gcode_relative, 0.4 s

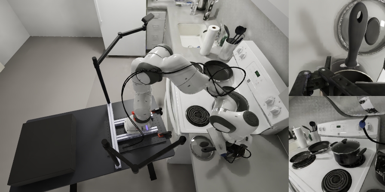R 353 -375 127, 0 1 -100, 4 100 1, 87. Camera -135 -554 1004, 15 58 -80, 97 -25 0

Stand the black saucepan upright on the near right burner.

G91 G1 X20.8 Y0.1 Z-47.0 A0.1 B-0.1 C-1.3 S65.4
